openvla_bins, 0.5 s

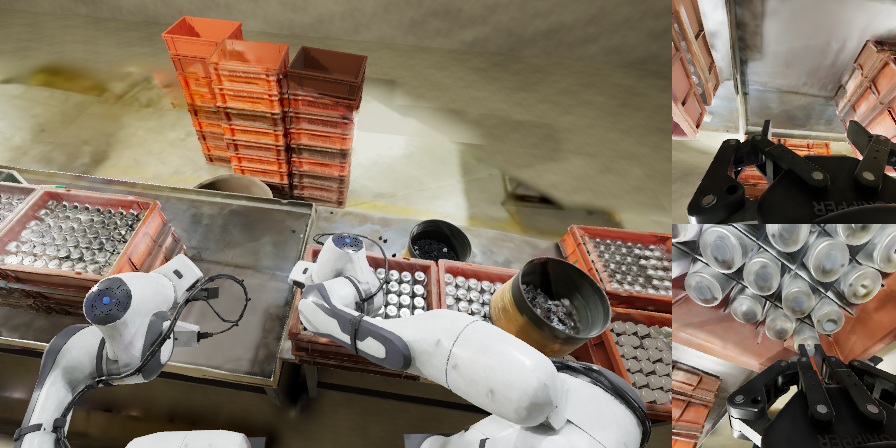R -80 274 907, -31 69 66, 42 72 -56, 14. L -356 170 829, -4 16 99, -100 -1 -4, 88. Camera 1126, 3 -62 -78

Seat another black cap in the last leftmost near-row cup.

128 128 128 128 128 128 1 128 128 128 128 128 128 255
